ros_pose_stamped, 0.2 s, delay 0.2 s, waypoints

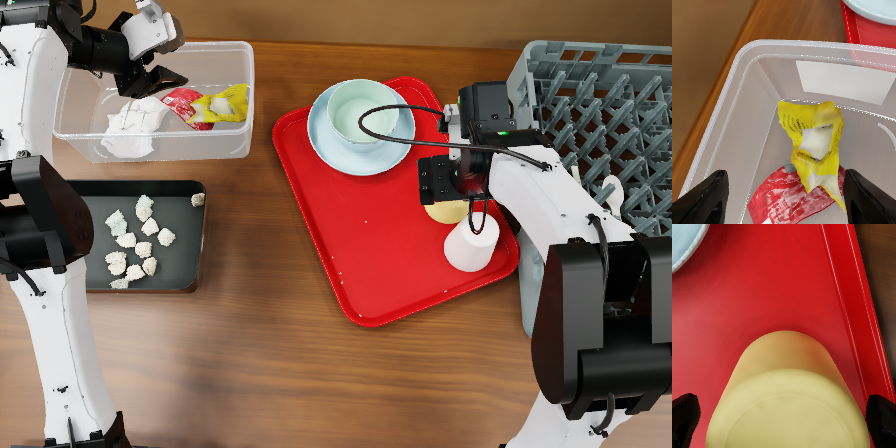R 435 -190 70, 35 5 -94, 14 -99 0, 82. L 578 251 152, 42 -59 -69, -90 -36 -24, 56. Camera 27 -31 817, 40 2 -91, 5 -100 0
right_pose: {position: {x: 0.4349, y: -0.1896, z: 0.0704}, orientation: {x: -0.982, y: -0.067, z: -0.178, w: 0.011}}
right_gripper: {position: 0.0820}
left_pose: {position: {x: 0.5781, y: 0.2509, z: 0.1516}, orientation: {x: 0.734, y: -0.554, z: 0.376, w: 0.118}}
left_gripper: {position: 0.0563}

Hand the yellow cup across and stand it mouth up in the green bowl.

right_pose: {position: {x: 0.4349, y: -0.1896, z: 0.0704}, orientation: {x: -0.981, y: -0.070, z: -0.178, w: 0.014}}
right_gripper: {position: 0.0691}
left_pose: {position: {x: 0.5782, y: 0.2508, z: 0.1524}, orientation: {x: 0.733, y: -0.555, z: 0.377, w: 0.115}}
left_gripper: {position: 0.0565}
